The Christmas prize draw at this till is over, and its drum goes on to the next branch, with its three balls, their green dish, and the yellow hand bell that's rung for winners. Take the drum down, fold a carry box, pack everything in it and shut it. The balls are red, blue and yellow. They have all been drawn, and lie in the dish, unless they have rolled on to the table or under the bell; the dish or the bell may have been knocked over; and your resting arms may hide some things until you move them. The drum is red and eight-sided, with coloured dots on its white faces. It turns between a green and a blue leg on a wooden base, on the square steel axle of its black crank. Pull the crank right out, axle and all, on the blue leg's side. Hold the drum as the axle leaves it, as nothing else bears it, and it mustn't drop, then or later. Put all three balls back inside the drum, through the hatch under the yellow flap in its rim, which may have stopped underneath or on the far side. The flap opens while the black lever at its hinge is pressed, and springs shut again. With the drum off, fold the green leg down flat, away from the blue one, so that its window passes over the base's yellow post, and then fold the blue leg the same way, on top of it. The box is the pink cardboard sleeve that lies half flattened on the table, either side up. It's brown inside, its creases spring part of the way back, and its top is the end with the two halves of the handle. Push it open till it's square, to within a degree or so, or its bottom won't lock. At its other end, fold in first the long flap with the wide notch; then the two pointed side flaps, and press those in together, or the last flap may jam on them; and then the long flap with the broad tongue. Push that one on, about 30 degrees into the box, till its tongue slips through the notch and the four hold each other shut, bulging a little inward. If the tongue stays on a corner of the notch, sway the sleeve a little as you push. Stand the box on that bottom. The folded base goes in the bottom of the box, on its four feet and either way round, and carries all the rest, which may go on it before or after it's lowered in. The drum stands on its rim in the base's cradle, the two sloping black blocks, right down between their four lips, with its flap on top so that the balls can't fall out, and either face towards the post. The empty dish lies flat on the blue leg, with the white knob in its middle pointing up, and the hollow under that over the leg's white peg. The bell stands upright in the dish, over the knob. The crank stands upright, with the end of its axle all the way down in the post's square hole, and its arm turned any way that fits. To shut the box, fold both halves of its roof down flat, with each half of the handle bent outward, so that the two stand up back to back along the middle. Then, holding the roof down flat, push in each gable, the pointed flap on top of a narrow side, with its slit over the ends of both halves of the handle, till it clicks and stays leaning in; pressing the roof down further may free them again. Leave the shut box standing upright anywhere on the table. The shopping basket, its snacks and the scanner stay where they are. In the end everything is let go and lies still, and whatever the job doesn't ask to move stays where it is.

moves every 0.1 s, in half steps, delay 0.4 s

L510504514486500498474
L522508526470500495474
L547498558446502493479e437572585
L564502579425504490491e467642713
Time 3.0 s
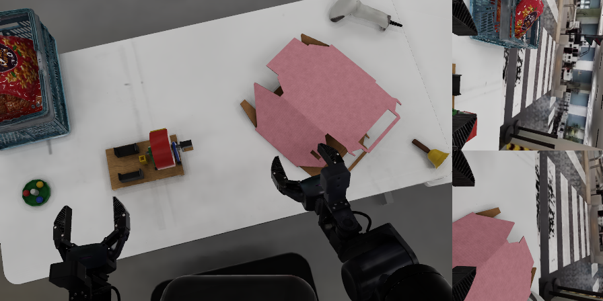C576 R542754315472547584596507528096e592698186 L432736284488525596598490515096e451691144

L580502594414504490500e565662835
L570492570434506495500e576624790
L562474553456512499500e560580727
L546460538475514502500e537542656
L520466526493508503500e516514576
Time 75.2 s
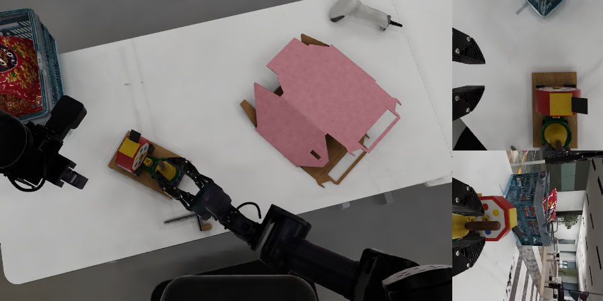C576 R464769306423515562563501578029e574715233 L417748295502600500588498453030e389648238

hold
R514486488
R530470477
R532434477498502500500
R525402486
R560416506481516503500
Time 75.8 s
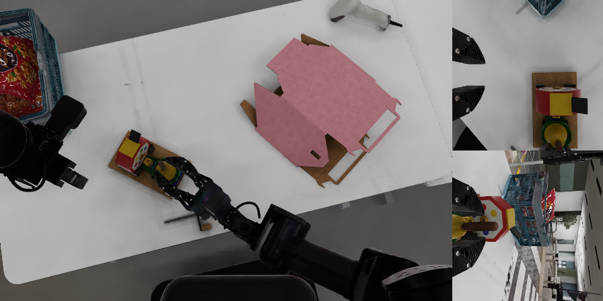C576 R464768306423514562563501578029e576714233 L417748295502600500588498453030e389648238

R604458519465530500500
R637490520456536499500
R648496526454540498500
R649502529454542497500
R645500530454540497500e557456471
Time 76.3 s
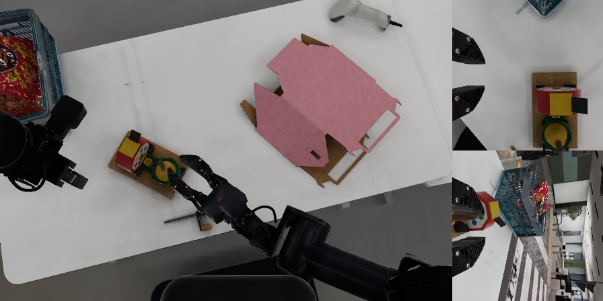C576 R476754305429522567570508571029e594709228 L417748295502600500588498453030e389648238

R637500529458538497500e546460477
R635498532462538498500
R639502531458538497500
R644502534456538495500
R644498536460538496500
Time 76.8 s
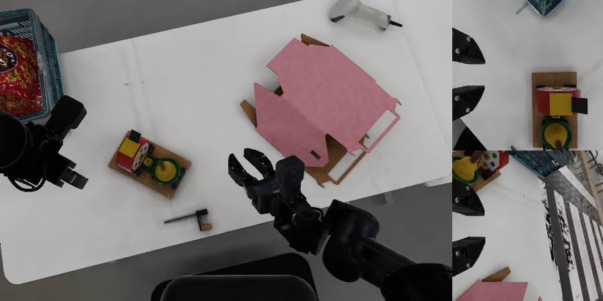C576 R513757311456555571590530533029e612698221 L417748295502600500588498453030e389648238

R638500535462538496500e523476522
R644506534459538493500e517480531
R646504536456538495500
R655502544456542495500
R663506543455544493500
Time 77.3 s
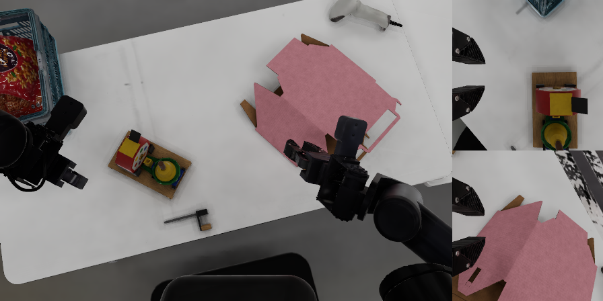C576 R548759316479582554594532487029e621689224 L417748295502600500588498453030e389648238

R652504539456542495500
R638504535460538496500
R598506522470526495500
R562504516482516497500e504468547
R523502506492506501500e508474526
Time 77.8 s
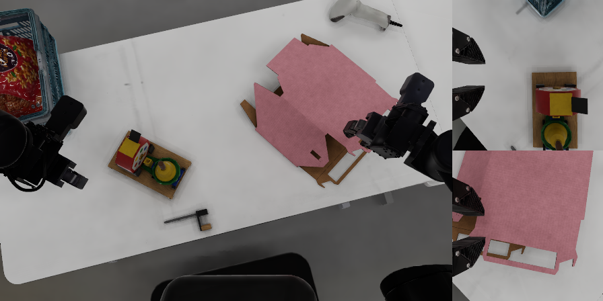C576 R585761323496598518582513444029e625683237 L417748295502600500588498453030e389648238

R516500503
hold
hold
hold
R498522500
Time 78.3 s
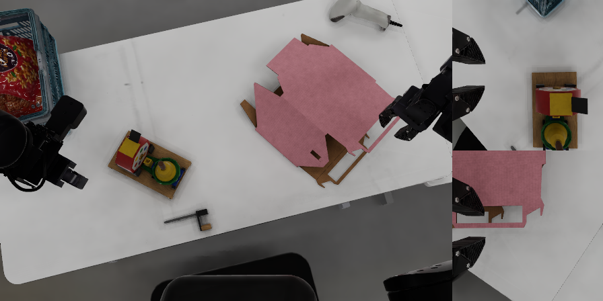C576 R603762327500600500572500430029e626678249 L417748295502600500588498453030e389648238

R496544501500502498500
R494556497
R496556499e488512514
R500546500e490506514
R504540499
R500522498498500500471
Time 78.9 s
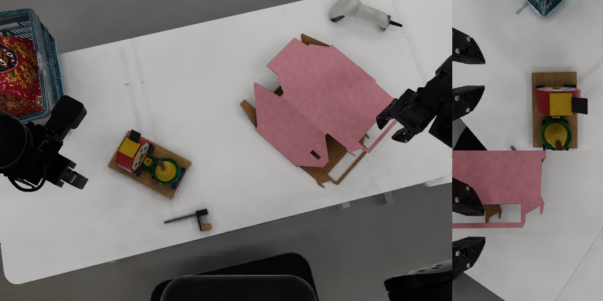C576 R603768327501600500571499430029e624680250 L417748295502600500588498453030e389648238

R498508498498500500471
R500500502500500500480
hold
hold
hold
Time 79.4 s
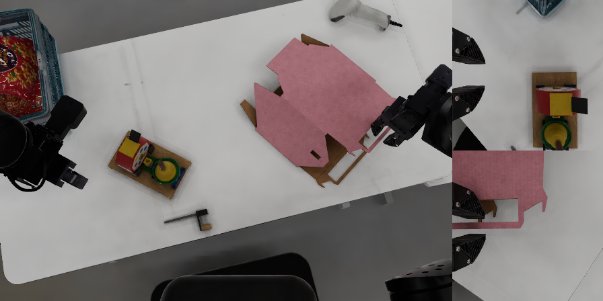C576 R602777327501600499571499430012e621682252 L417748295502600500588498453030e389648238

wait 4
R501500494500488500497
R500500488500474500496
R501498504500454498496
R500498524500438498496
R488496551500434500496
R477496563500434500496
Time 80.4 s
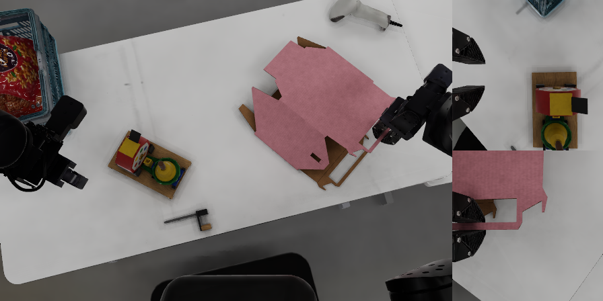C576 R602777327500600499573499432004e621682252 L417748295502600500588498453030e389648238

R458492572500434500496
R449490575500434500496
R429490575500434500496
R421492574500432498496e406460582
R404494567500430498496
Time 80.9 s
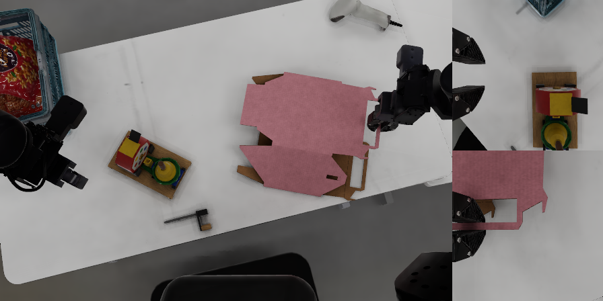C576 R598778335501600500599499486004e611678270 L417748295502600500588498453030e389648238

R407496562501430496496
R399498550501432496496
R394498543501434494496
R389500533501438496496
R387500524500440498496
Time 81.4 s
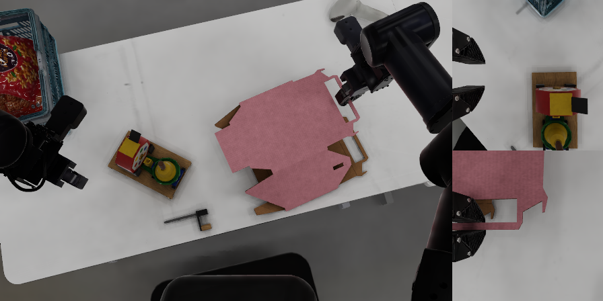C576 R577777354499600500589501545004e589671290 L417748295502600500588498453030e389648238

R386502514500444498496
R383502509500444498496
R380500501502446498496
R383498497507450497496
R382494491512452498496
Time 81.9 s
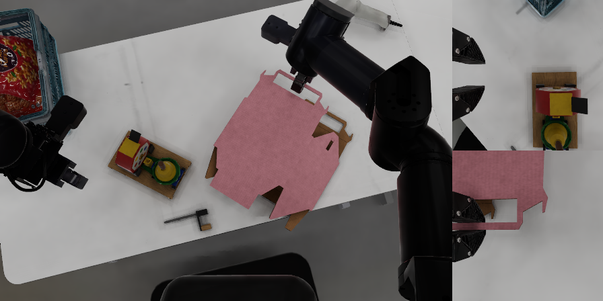C576 R547777362500600500550500586004e566669296 L417748295502600500588498453030e389648238

R377492484516452499496
R380490480520456499496e491506494
R380490478520462501496e485512491
R407496477513476506496
R440498484510484504496
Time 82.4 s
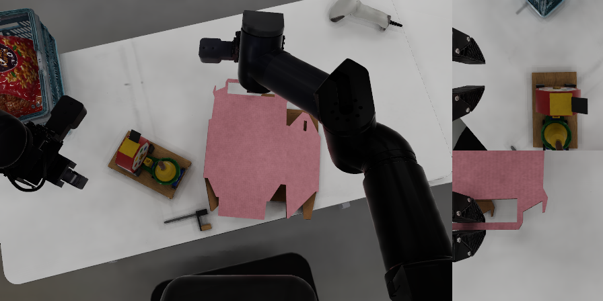C576 R516776362501600508506492600004e550670295 L417748295502600500588498453030e389648238

R479500494504494501496
R491502494
hold
hold
hold
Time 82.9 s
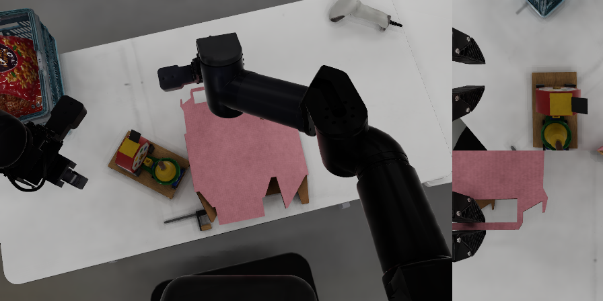C576 R494773360497598521482478596004e548671294 L417748295502600500588498453030e390648238

hold
R500502498500500500524 L521506509502494498540
R500502500500500500524 L542514517507488497540
R500500500500500500520 L581530536511476492540
R500500500500500500508 L608542548512466488538
R501476494 L617546552512464486527
R502454490 L608544548514466488516
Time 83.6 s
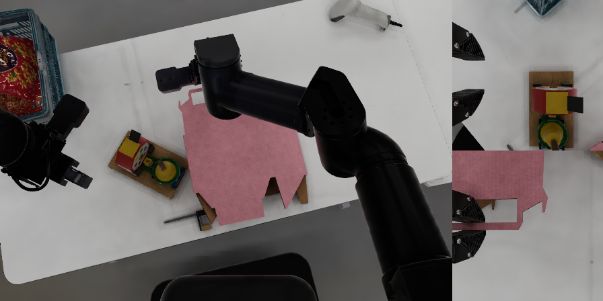C576 R494774359496598521482478596013e547671294 L420749296503600502589498455049e390649239

R536446480498498502533 L610544546514466488506
R569454465493498503533 L620544546512466486500
R609474455489500504525 L620544544512466486500
R616486446487498506509e643488491 L616544547512466486500e559584510
R629494444485498504500e640490476 L610544544512468488500e568586507
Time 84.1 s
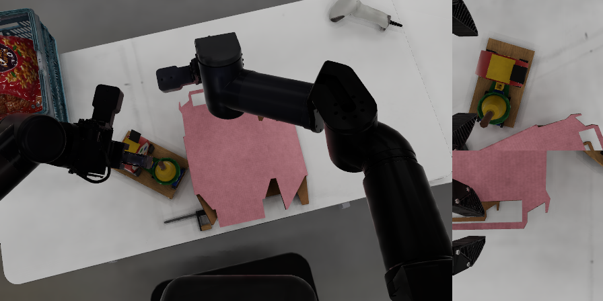C576 R496769357497598521482479596030e554668295 L447758309510598517598493483096e397661244

R626498438485498504500 L606542544512466488500
R616516446487498504500 L574532528508476491500
R609538451488500502500 L542522515503486494500
R599570453488500500500 L509512510502492498500
R592588458490500500500 L502506502
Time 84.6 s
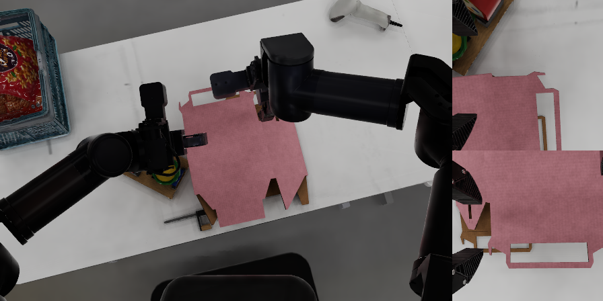C576 R525764345494599510482489598059e586663295 L477768323514593533598482511096e411678248

R568574471494500501500 L496504499
R547548483
R517520495
R508506499
hold
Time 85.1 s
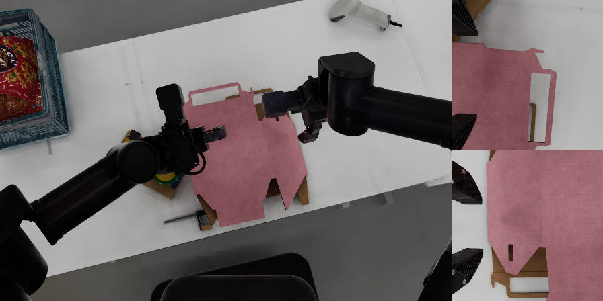C576 R550778334492600500482498598059e603664287 L486772326514592537596478519096e418684249

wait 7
R500516500 L502520498
R500532498 L505540497
R499548494 L508550491
R499554494496498499500 L508546491
R501548494 L505526495
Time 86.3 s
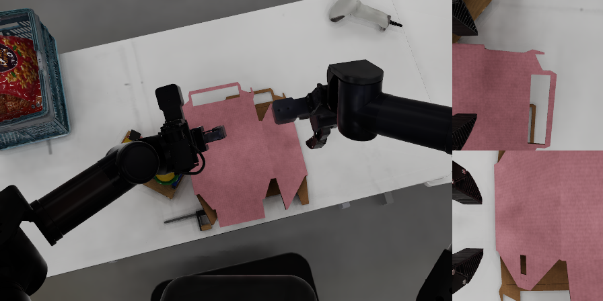C576 R554782333492600500482498598059e605666285 L485772326514592538596477519096e418685249

R503540494 L503510494
R495522493 L514502502
R485510491 L526504504
R487502496 L530494503
R491500494 L522484502
